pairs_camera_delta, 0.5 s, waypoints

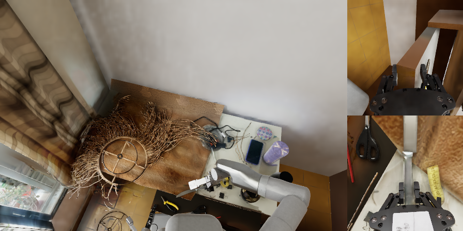R 186 408 1261, -18 53 83, -29 -83 48, 17. L -117 576 1349, 27 -56 79, 11 -79 -60, 39. Camera 1311, -1 -49 -87

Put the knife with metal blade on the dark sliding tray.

R: position x=-1 y=-1 z=-5 rotation rx=+0.3 ry=-0.1 rz=+0.4 grip=-17 | L: position x=+0 y=+0 z=+0 rotation rx=+0.0 ry=+0.0 rz=-0.1 grip=-39
